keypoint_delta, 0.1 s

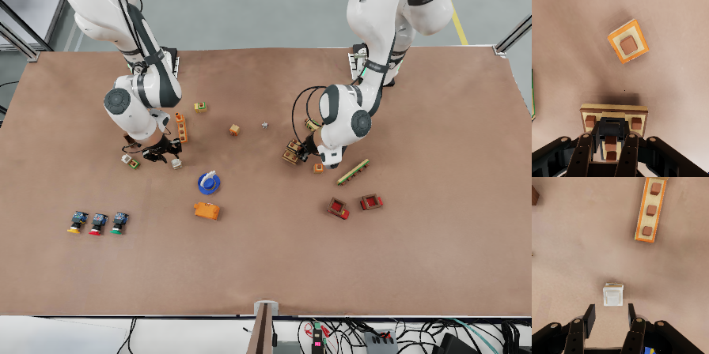R -391 854 385, 0 100 -1, 92 1 39, 46. L 116 875 422, -36 91 21, -48 1 -88, 32. Camera 928, -2 94 33, 100 2 0

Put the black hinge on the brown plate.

R500500500504500502496500498 L502454507514499528484500473
